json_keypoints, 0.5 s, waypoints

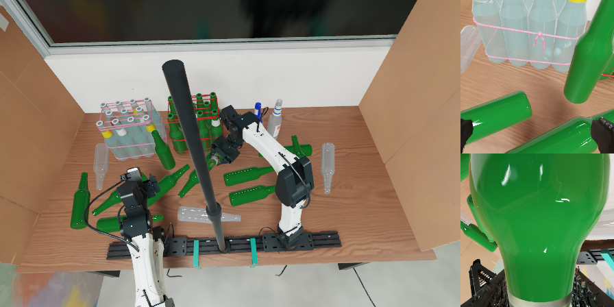R 277 22 240, -10 56 -82, -59 -70 -40, 39. L 215 319 211, 86 28 -43, 30 -95 -1, 90. Camera -200 -23 1008, 55 -1 -84, -4 -100 -1
{"right": {"points": [289.1, -44.7, 338.5, 294.1, 42.8, 251.4, 259.2, 1.7, 227.9]}, "left": {"points": [112.1, 285.6, 262.8, 232.0, 266.6, 210.8, 198.6, 371.6, 212.1]}}

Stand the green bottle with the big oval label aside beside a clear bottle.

{"right": {"points": [281.3, -16.9, 334.9, 243.2, 76.8, 269.7, 227.5, 65.3, 265.3]}, "left": {"points": [111.9, 285.6, 262.6, 231.9, 266.2, 210.6, 198.2, 372.1, 211.9]}}
